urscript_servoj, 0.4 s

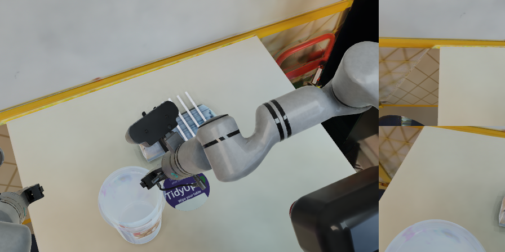R joints 109 104 -145 -66 -108 -65 -106, 374 151 184, 40 24 -88, 37 -93 -9, 1. L joints -28 -16 132 110 86 32 145, 396 394 267, 57 2 -82, 3 -100 0, 19. Camera 7 233 973, 48 -22 -85, -41 -91 0
servoj([1.8947, 1.8109, -2.5295, -1.1532, -1.8788, -1.1417, -1.8535]) # right
rq_move(250) # right
servoj([-0.4970, -0.2789, 2.3085, 1.9250, 1.4976, 0.5598, 2.5304]) # left
rq_move(181) # left

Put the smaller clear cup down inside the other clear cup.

servoj([1.8936, 1.8107, -2.5293, -1.1494, -1.8783, -1.1407, -1.8577]) # right
rq_move(199) # right
rq_move(177) # left
